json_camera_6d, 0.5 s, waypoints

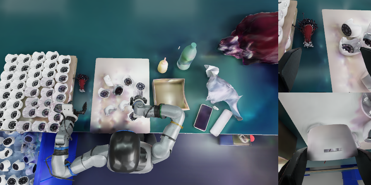R -7 34 1032, -5 -32 95, -100 -5 -6, 62. L -338 59 938, 12 -73 67, 99 6 -11, 81. Camera 1087, -1 -29 -96
{"right": {"position": [-0.007, 0.034, 1.032], "rotation": [-0.064, 0.948, 0.313, -0.997, -0.046, -0.065], "gripper": 0.062}, "left": {"position": [-0.338, 0.059, 0.938], "rotation": [-0.041, -0.676, -0.736, 0.992, 0.059, -0.110], "gripper": 0.081}}

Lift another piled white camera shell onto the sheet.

{"right": {"position": [0.002, 0.058, 1.065], "rotation": [0.055, 0.923, 0.380, -0.991, 0.097, -0.093], "gripper": 0.020}, "left": {"position": [-0.338, 0.059, 0.937], "rotation": [-0.048, -0.679, -0.732, 0.992, 0.055, -0.116], "gripper": 0.082}}
